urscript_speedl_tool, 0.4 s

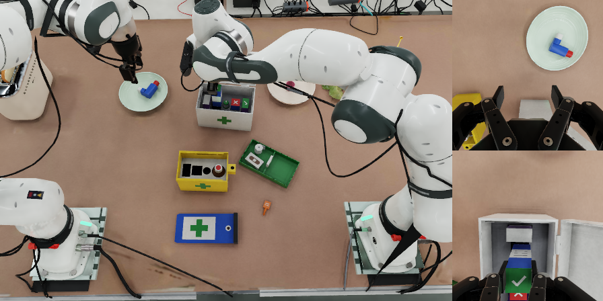R -43 906 688, 2 100 1, 10 -1 99, 33. L -295 812 681, 0 100 -1, 10 1 99, 74. Camera 1070, 0 90 44, 100 0 0

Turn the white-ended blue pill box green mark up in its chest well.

speedl(in_tool([0.000, -0.001, 0.000, -0.01, 0.02, -0.02]), a=5) # right
rq_move(255) # right
speedl(in_tool([0.000, 0.000, 0.000, 0.00, 0.00, 0.00]), a=5) # left
rq_move(43) # left
